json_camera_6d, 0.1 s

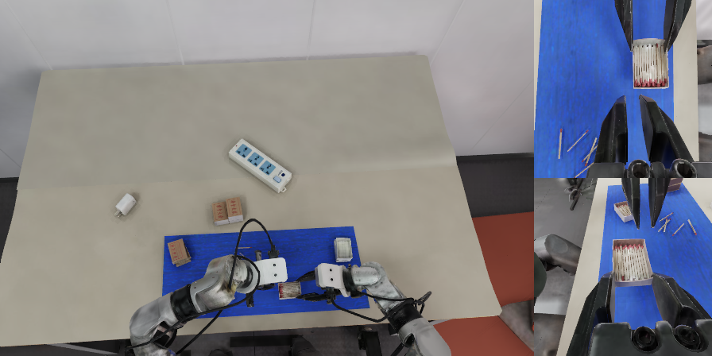R 77 254 955, -89 25 39, -6 -89 45, 32. L 12 234 940, 53 30 80, 8 92 -39, 11. Camera 1020, 1 -44 -90
{"right": {"position": [0.077, 0.254, 0.955], "rotation": [-0.460, -0.377, -0.804, -0.057, -0.891, 0.451], "gripper": 0.032}, "left": {"position": [0.012, 0.234, 0.940], "rotation": [0.847, -0.271, -0.458, 0.079, 0.916, -0.394], "gripper": 0.011}}

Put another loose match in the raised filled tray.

{"right": {"position": [0.077, 0.254, 0.955], "rotation": [-0.461, -0.378, -0.803, -0.058, -0.890, 0.453], "gripper": 0.031}, "left": {"position": [-0.010, 0.209, 0.950], "rotation": [0.833, -0.304, -0.462, 0.105, 0.907, -0.409], "gripper": 0.013}}
